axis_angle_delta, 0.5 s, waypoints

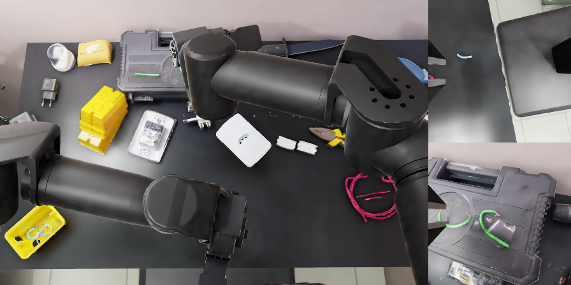R 561 60 117, 34 17 -93, -90 -23 -37, 15. L 186 -11 82, 0 0 -100, 22 98 0, 18. Camera 150 6 862, 28 0 -96, -1 -100 0

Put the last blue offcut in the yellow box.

right position: 0.0 0.0 0.0; rotation: -0.63 -0.08 -0.77 0.1; gripper: 1.4
left position: -0.4 -2.6 -0.3; rotation: 0.02 -0.01 -1.00 8.0; gripper: 1.9
